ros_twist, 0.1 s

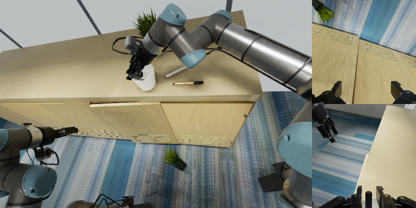R 503 153 957, 14 75 -64, 99 -8 11, 28. L 375 531 846, 46 -1 -89, 1 100 -1, 88. Camera 5 2 1394, 57 12 -82, -18 -95 -26

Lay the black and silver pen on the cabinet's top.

right_twist: {linear: {x: -0.002, y: 0.009, z: 0.021}, angular: {x: 0.00, y: 0.00, z: 0.00}}
right_gripper: {position: 0.000}
left_twist: {linear: {x: 0.000, y: 0.000, z: 0.000}, angular: {x: 0.00, y: 0.00, z: 0.00}}
left_gripper: {position: 0.088}
